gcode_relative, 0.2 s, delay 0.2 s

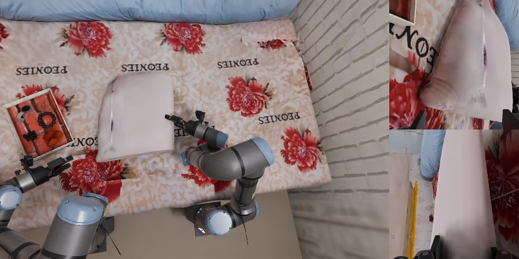R 533 -124 145, 51 81 -29, -5 -31 -95, 53. L 358 341 135, 44 -78 -44, 22 -38 90, 88. Camera 158 -12 1325, 25 -20 -95, -12 -98 17

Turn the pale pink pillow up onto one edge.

T1 G91 G1 X0.0 Y0.0 Z0.0 A0.0 B0.0 C0.0 S12.1
T2 G91 G1 X0.3 Y-0.6 Z-0.4
